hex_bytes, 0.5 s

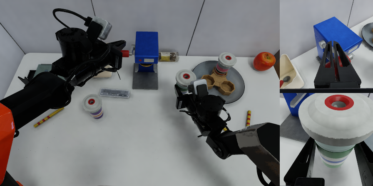R 159 547 352, -24 23 94, 97 0 25, 52. L -52 387 399, 57 26 78, 81 0 -59, 3. Camera 656, 0 86 50, 100 0 0

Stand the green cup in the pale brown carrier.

867B508B1800800800E0B800800800800800800FA1
